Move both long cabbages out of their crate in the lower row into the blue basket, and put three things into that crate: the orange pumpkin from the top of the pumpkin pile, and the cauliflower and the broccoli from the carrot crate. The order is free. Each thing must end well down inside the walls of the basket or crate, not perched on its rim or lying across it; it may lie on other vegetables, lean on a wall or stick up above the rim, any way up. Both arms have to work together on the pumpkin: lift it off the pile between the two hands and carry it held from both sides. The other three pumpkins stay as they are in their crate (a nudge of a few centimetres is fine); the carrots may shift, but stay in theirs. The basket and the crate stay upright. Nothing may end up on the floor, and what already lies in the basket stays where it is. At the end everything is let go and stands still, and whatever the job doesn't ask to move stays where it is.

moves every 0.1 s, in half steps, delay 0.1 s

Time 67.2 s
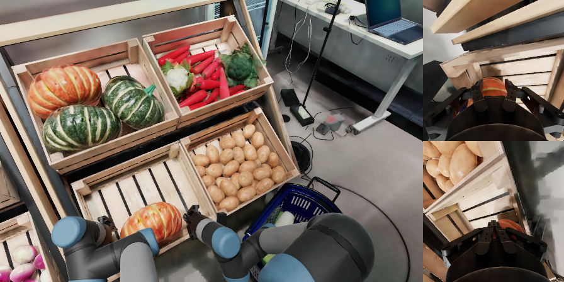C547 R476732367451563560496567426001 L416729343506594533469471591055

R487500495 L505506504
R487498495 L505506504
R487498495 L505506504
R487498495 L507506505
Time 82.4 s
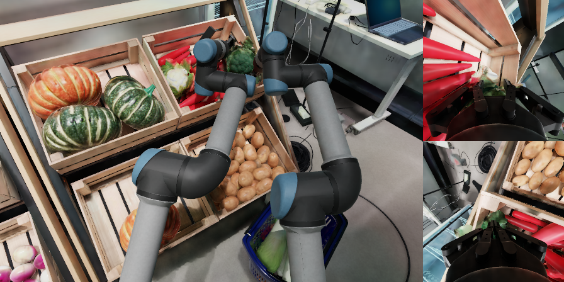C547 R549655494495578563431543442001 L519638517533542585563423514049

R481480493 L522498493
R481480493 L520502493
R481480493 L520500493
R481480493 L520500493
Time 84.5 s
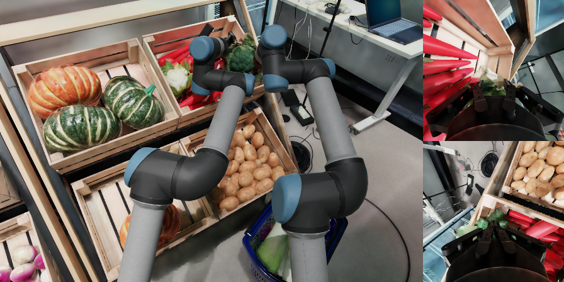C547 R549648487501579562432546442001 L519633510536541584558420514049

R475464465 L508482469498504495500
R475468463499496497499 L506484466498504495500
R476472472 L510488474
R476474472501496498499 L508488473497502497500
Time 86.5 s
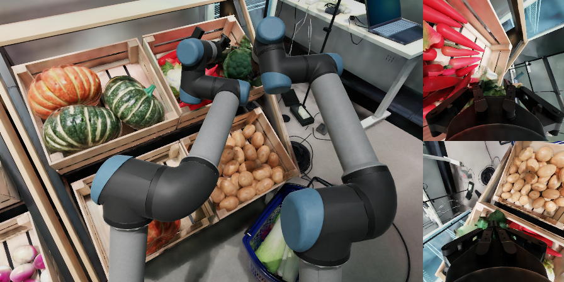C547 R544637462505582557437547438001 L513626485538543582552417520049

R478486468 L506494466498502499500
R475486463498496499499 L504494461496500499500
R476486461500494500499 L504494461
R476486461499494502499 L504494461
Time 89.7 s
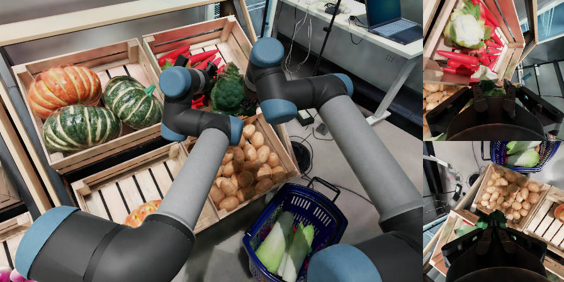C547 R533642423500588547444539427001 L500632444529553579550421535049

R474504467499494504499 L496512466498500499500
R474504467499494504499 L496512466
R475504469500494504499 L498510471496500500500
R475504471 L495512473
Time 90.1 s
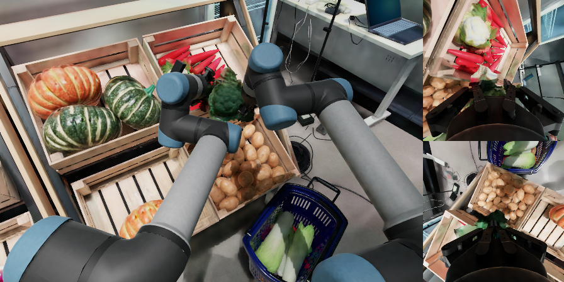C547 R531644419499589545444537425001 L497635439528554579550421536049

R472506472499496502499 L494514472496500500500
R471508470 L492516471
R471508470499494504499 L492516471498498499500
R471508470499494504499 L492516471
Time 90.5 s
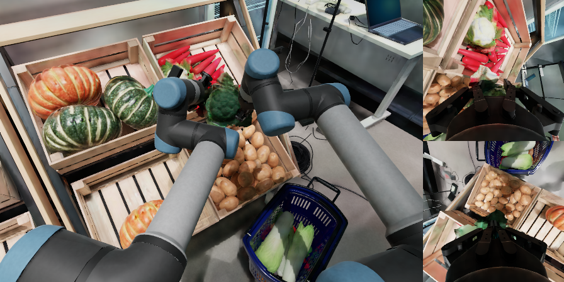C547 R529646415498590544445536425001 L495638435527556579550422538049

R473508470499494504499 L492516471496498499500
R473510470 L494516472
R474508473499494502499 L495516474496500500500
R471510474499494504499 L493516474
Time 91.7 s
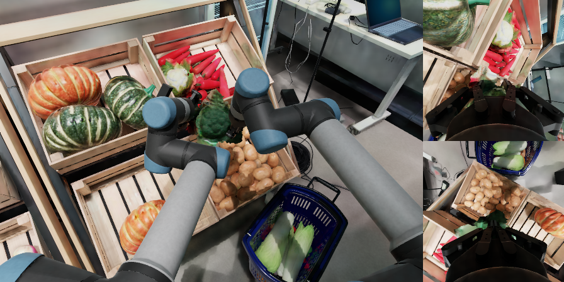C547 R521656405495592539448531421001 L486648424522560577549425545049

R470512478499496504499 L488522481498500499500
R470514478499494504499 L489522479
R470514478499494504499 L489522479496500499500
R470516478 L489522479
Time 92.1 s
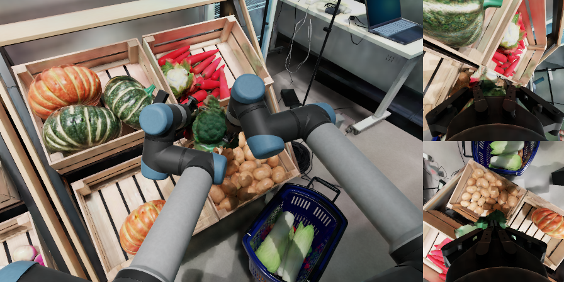C547 R517660402494592538449530419001 L483652421521561576549426546049

R470514478499496504499 L489522479496500500500
R470514478 L489522479
R470512478497496503499 L490520481
R469516480 L490522481496500499500
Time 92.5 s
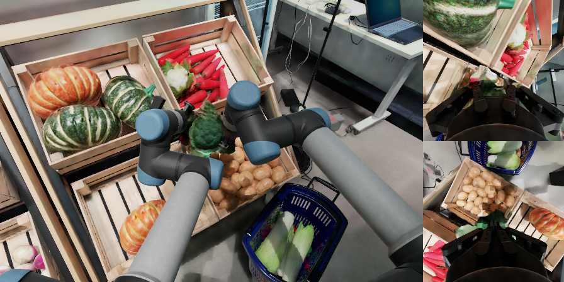C547 R514663400493593537449528419001 L479656419520563575549427548049

R471516481497494503499 L490522481
R468518482499494504499 L488524481496500499500
R468520482499494504499 L487526482498500499500
R468522482 L487526482496500500500
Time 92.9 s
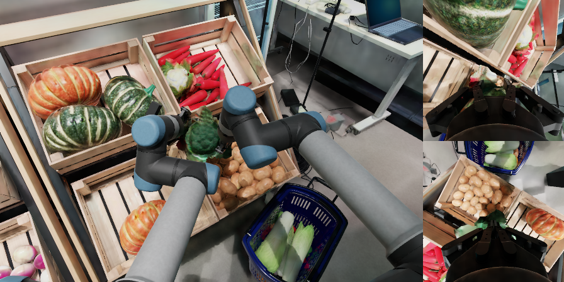C547 R511667397492593535450527417001 L476660416519564575548428549049

R468520482499496504499 L488526481
R468520482 L488524481496500500500
R470518482497496503499 L490522481
R470520482 L489524483
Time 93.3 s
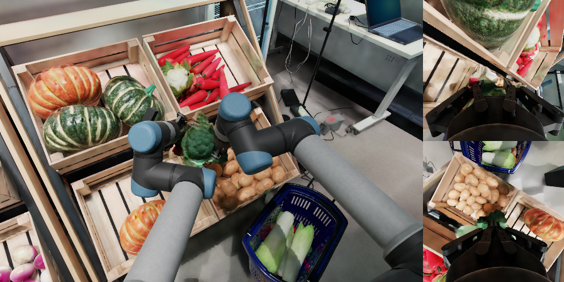C547 R508671395491594533451525417001 L473664414518565573548429552049

R470520484497496503499 L489526483496500499500
R470520484 L487528482
R470520484497496503499 L489526483
R468522482499494504499 L487526484496500499500
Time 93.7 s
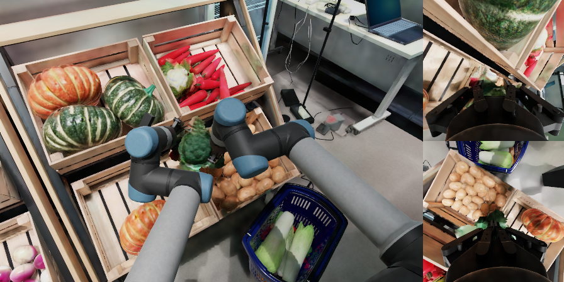C547 R505675393491594531451523416001 L470668411517566573548430553049

R470522484499494504499 L489526485
R470522484 L489528483496500500500
R471518485497496501499 L491526484
R471520485 L489526485496500500500
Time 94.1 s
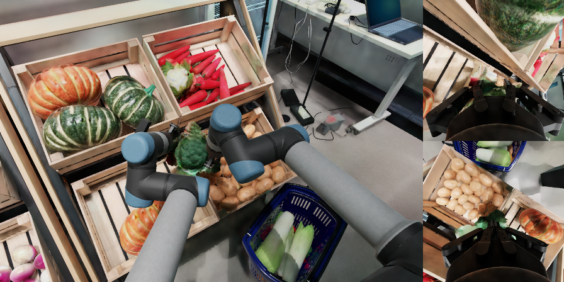C547 R502679391490595530453522415001 L466672409516568572548431555049

R471520485497496503499 L488528487
R470522484 L488530487494500498500
R470522484497496503499 L490530488
R471522485 L488530487496500499500
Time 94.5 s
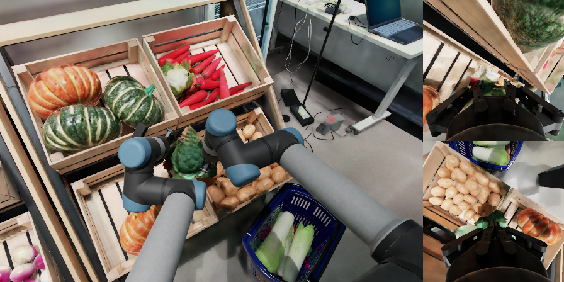C547 R499683390489595528453520414001 L463677408515569571547432557049

R471522485497496503499 L489532485496500500500
R471522485 L488532487
R471522487 L490528488
R471522487497498503499 L491530490496502499500
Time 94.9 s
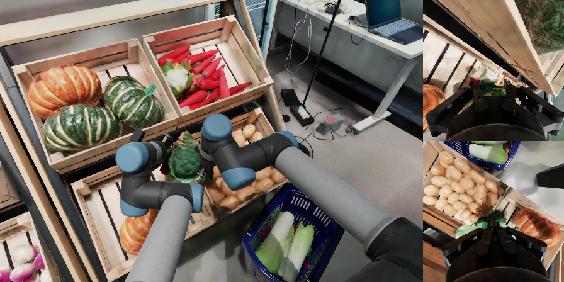C547 R496688388489596526454518413001 L460681406514570570547433558049

R473522488 L491530490494502498500
R473524488497496503499 L491534490494502500500
R473522488 L489534489
R473524488497496503499 L489534489496500500500
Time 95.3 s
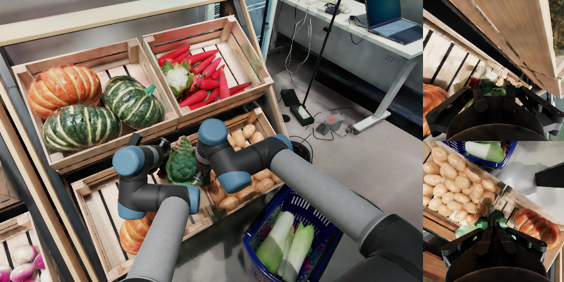C547 R493693387489596524454516413001 L457686405514572568547435559049

R471522487 L489534489
R472524489497498503499 L491532490494500498500
R472520489497498503499 L491530490
R474520490 L492532493494502498500
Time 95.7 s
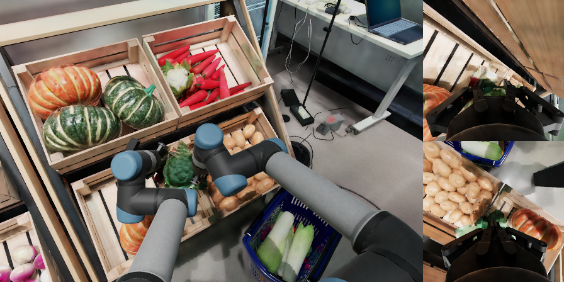C547 R490698386488597522454514412001 L454691404513573567547436561049

R474520490497498503499 L491534495494502500500
R473522492 L493536495494502500500
R475524493497498503499 L493534495494500500500
R474522495497498503499 L493534495
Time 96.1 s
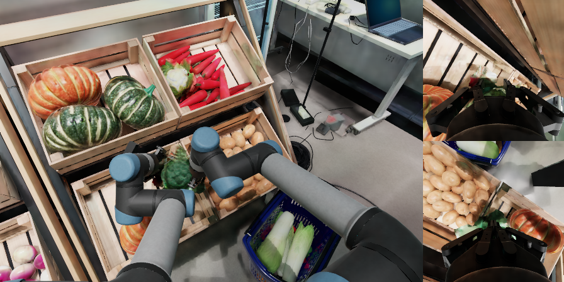C547 R488702385488597520454512412001 L452697403513575565547438563049

R475522493497498503499 L493534495494502498500
R472522494497498503499 L491534495494502498500
R475518493 L493530495494502498500
R476518495497498503499 L494530498
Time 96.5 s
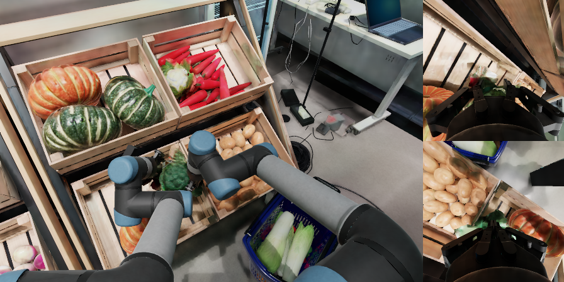C547 R485707385488598517454510412001 L449702403513577562547440565049

R478518496497498503499 L496532500494502498500
R477522498495498502499 L496536500494502498500
R477522498495500502499 L496534500492504499500
R475522499 L495534502494504498500
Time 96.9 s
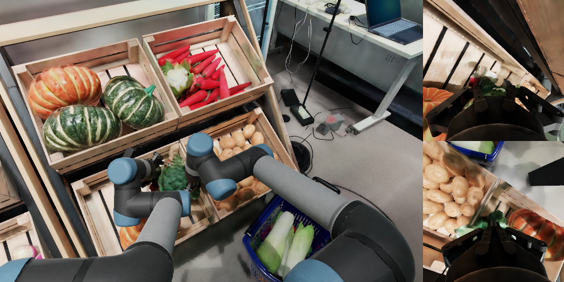C547 R483712386488598514454507411001 L447707404514579560547441566049

R475522497497500503499 L495534502494504498500
R479516499 L497530501
R481514499497500503499 L499528502494502500500
R480516501497500503499 L499530504494502500500
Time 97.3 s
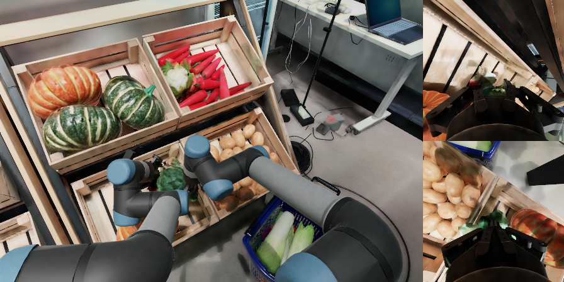C547 R482717386488599511453505412001 L446712405515580558548443566049

R480520503495500502499 L497536503492502499500
R480520503495500502499 L497536503493504497500
R482518504 L497534503493504497500
R484510503499500502499 L499526502494504498500
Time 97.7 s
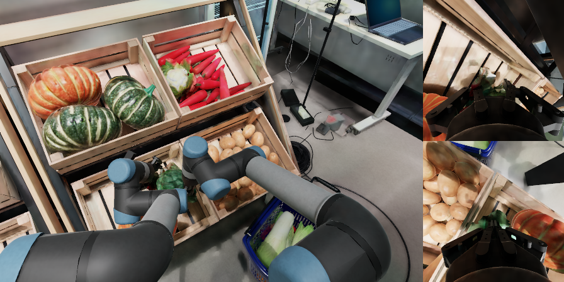C547 R480722386488599507452501412001 L445718406516582555549445568049

R483508504499500502499 L499524502
R483508504 L501524503496502499500
R483512504497502503499 L500528504
R485510505 L501526503494502498500
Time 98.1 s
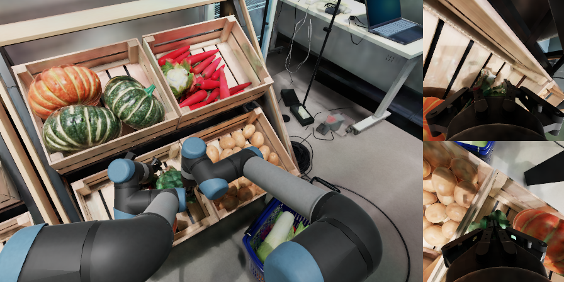C547 R479725387489599506452500412001 L444721407516583553549446569049

R483508504 L502522501
R486506503 L502520501
R486502503 L504516500496502499500
R486504503 L504516500
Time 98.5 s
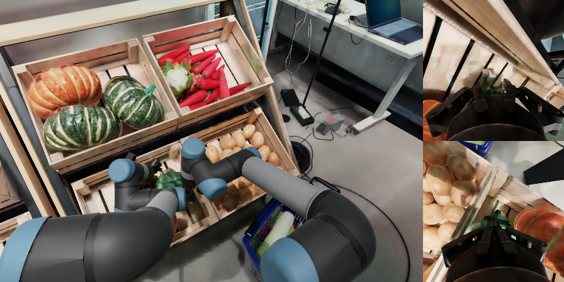C547 R478727388489599505451499413001 L443724408516584552549447569049

R486504503 L504514500
R486504503 L503516499
R486504503 L503516499
R486504503 L504514500
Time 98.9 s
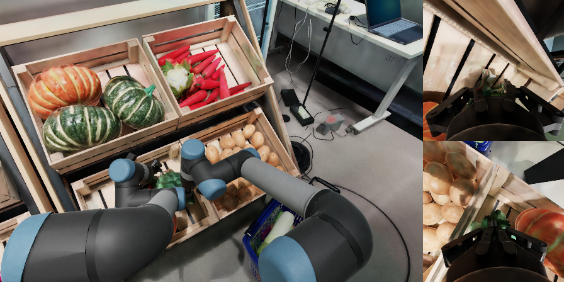C547 R478729389489599505451499413001 L443726409516584552550448569049

R486502503 L504514500
R487502501 L504512500
R487500501 L505512498
R487500501 L505510498
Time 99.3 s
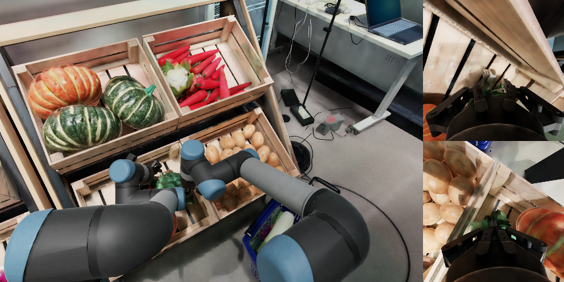C547 R477730389489599505451499413001 L442728410516584552550448569049

R487500501 L505510498
R487500501 L505510498
R487500501 L505510498
R487498501 L505508498
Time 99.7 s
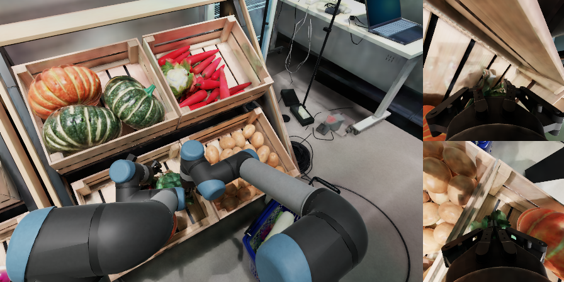C547 R477731390489599505451499413001 L442729410516584552550448570049

R487498501 L505508498
R487498501 L505508498
R487498501 L505508498
R487498501 L505508498
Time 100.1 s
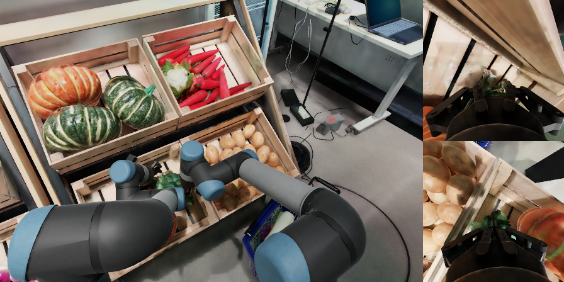C547 R477732390489599505451499413001 L442730410516584551550448570049

R487498501 L504508500
R486498503 L504508500
R489494502 L505504498
R489492502 L505502498
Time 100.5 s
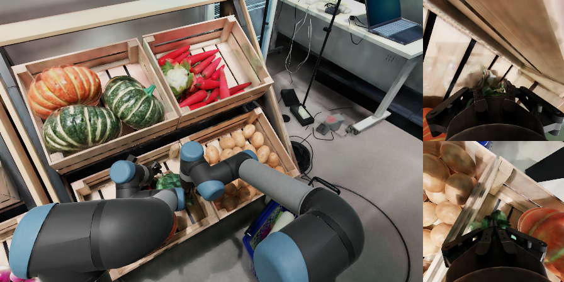C547 R477733390489599505451499413001 L442730411516584551549448570049

R489492500 L506502496
R489492500 L506502496
R489492500 L506502496
R489492500 L506502496
R489492500 L508502497
R489492500 L508502497
R492494499 L506502496500500500500
R493494497 L503502497
R494496498500498500499 L501500498
R495494496
R497496497 L500498500
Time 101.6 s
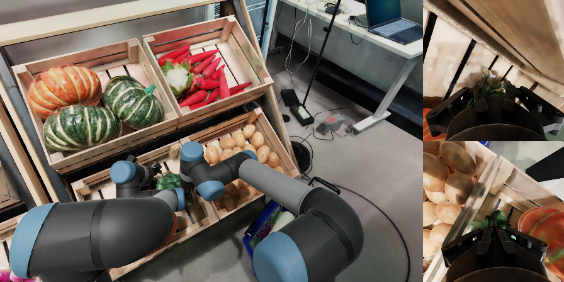C547 R477733390489599505451499413001 L442730411516584551550448570049

R498498495 L498498499
R500496494 L496498500
R503496493 L493500502
R505494491 L490500505
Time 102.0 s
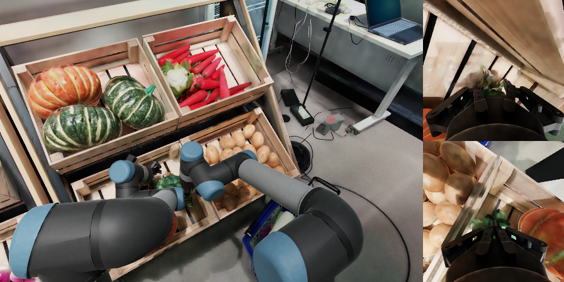C547 R477734390489599505451499413001 L441730411516584551550448569049

R510494491 L487498506
R511482489 L493486497
R509470488 L500474489
R508454486 L506456479
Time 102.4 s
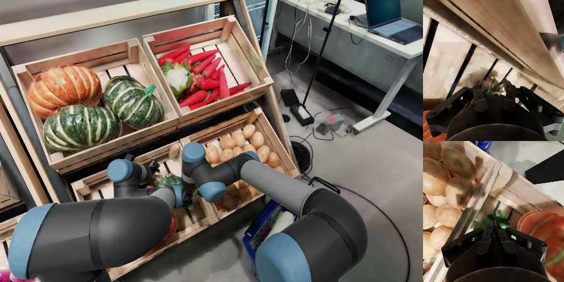C547 R479732389489599505451499413001 L440728411516584551550448570049

R509446482 L507446475
R514426480 L510424463
R515412478499502502499 L512408456
R515394489500504506499 L513390447
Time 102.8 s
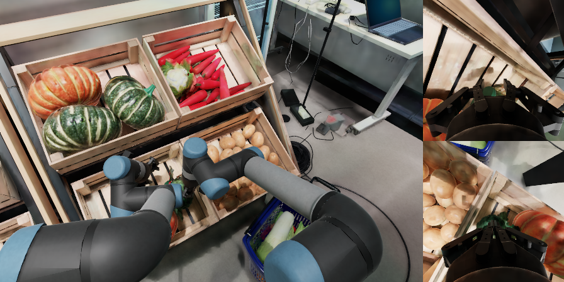C547 R481721386489599504451498413001 L441716405516584551550448570049

R511386500498506510499 L514386445
R507382520500506513499 L515384444
R504382529499508515499 L516382446
R502382539500510517499 L514378456503500503494
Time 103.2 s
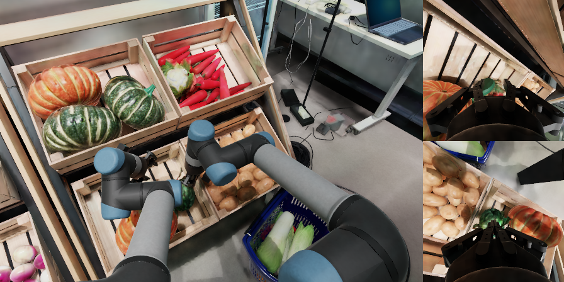C547 R483702388483598504448494415001 L444696395516584551550448570049

R502382541499510519499 L515376465503502503494
R500382545499510519499 L512374490502504505490
R500384545497510518499 L511372511502506507495
R500384545497512518499 L508374531503508510490
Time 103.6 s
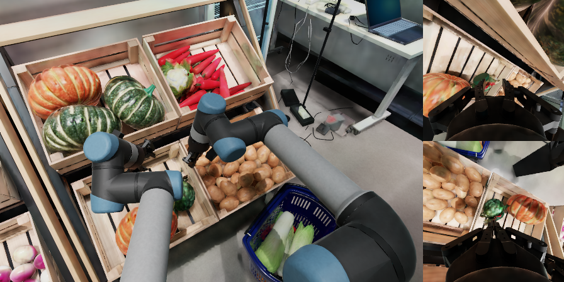C547 R483681396472596504443487419001 L447673393515584551553449568039

R500388545497512520499 L508376535502508511494
R498390544497512520499 L509378540502510511489
R498392544497510518499 L508380541500510511494
R498392544497510518499 L508380541501510509489
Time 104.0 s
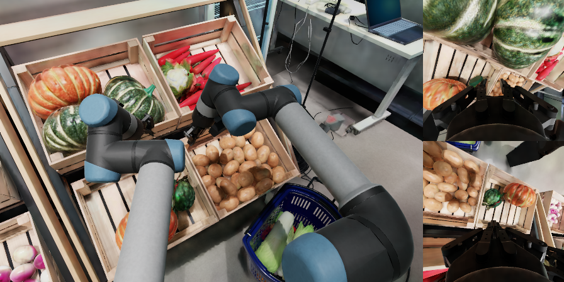C547 R483661405461592504439478424001 L448651400512585552560452564027

R500392545497510518499 L508380541501508509494
R500392545497512518499 L508380541502508511489
R500392545497512518499 L508382541502508511494
R500432528498506512499 L505424526502506507495
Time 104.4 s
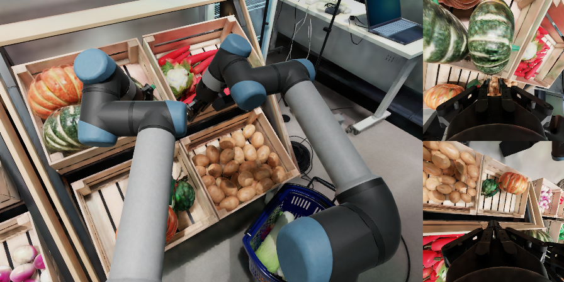C547 R483641413451587506437470428001 L449629408510585552566456560016

R500472513 L503470510
hold
hold
hold
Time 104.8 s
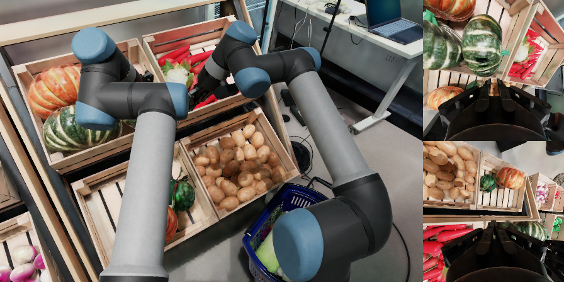C547 R483638415449586506437468429001 L450625409509585552568456559016

hold
R495508524500506506499
R488526588499516521499
R489548660493528540499
R500562699491532552499
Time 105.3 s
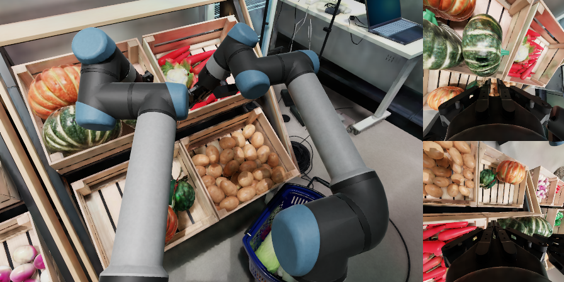C547 R481641428440580510436460435001 L450625409509585552568456559016

R514562683490530550499
R518546627493520536499
R512522560496508516499
R503506514
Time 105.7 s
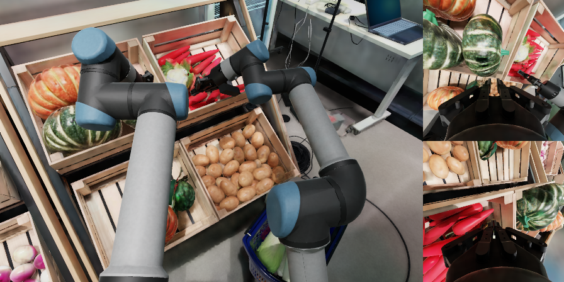C547 R484650454424564516439441446001 L450625409509585552568456559016

hold
hold
R498496499
R498496499
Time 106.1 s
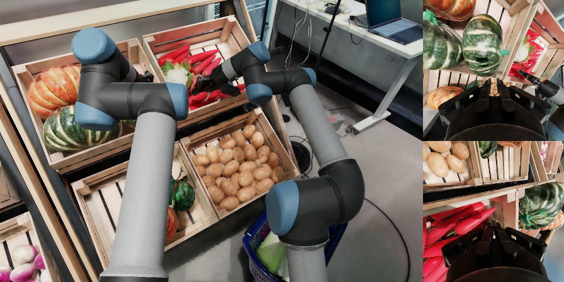C547 R484651454425564515439442446001 L450625409509585552568456559016

hold
hold
hold
L499498508499502502500
L501490530500504506500
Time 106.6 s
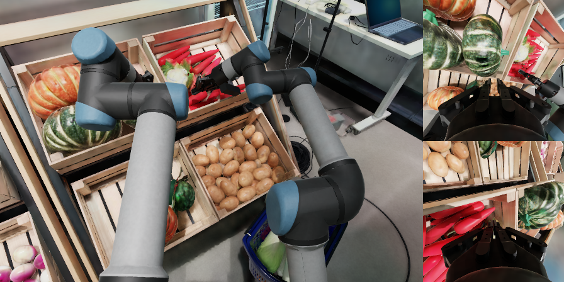C547 R484650454425564516439442446001 L450625409509585552568456559016

L503482565502510511500
L507476601504514517500
L510474628505520521500
L516478649503524527500
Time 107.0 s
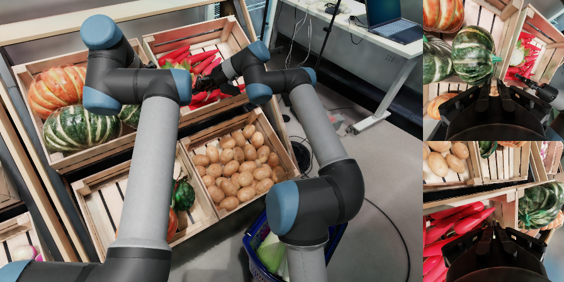C547 R484650454425564516439442446001 L450621425505585553576462553016

L522486662502526529500
L528498671503528531500
L532510670503528531500
L536522665503528531500
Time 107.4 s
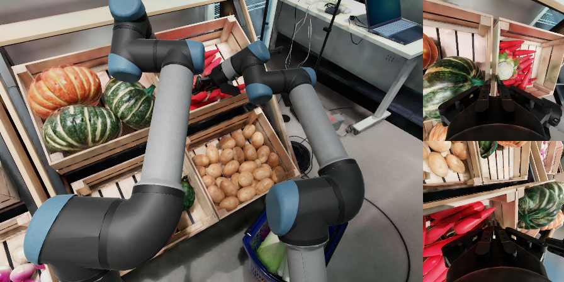C547 R484650454425564516439442446001 L454619454498584555590477538016

L540532654503526531500
L540540637502524529500
L538544615501522526500
L534544592500518522500
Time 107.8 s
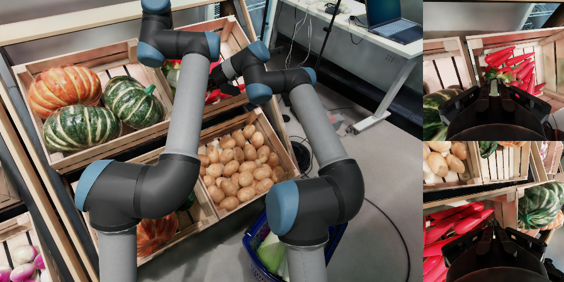C547 R484650454425564516439442446001 L461625480492582557597494523016

L528538568500514517500
L518526543500508511500
L511516521499504504500
L506508507
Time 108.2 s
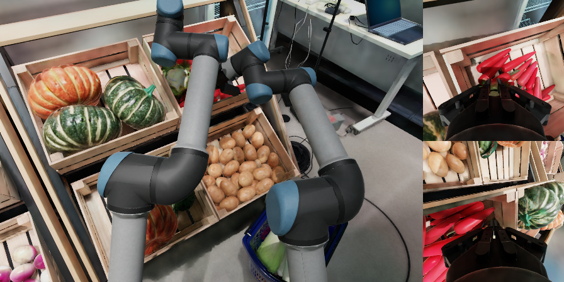C547 R484650454425564516439442446001 L464629489489581558599501517016

L506506502
L506506502
L504504501
L504500501
